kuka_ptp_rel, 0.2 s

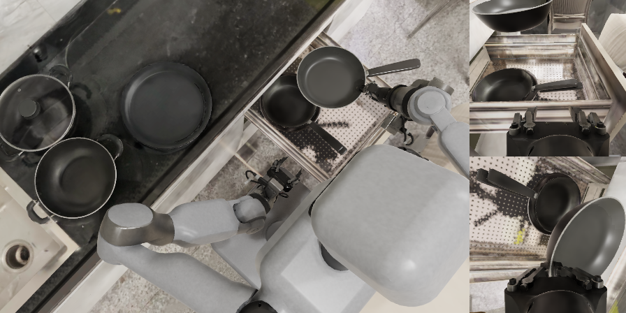R joints -142 71 96 140 -46 25 -44, 165 -477 387, 51 -18 -84, 84 32 45, 8. L joints 159 78 -70 -121 -69 -5 -29, 160 -183 279, -1 -80 -60, -100 1 0, 56. Camera 171 96 1491, 12 -13 -98, -74 -67 0

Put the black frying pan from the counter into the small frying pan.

R: PTP_REL {A1 0.81, A2 0.29, A3 -3.02, A4 -0.20, A5 -3.04, A6 -0.72, A7 0.96}
R: GRIP(0.0)
L: GRIP(56.1)
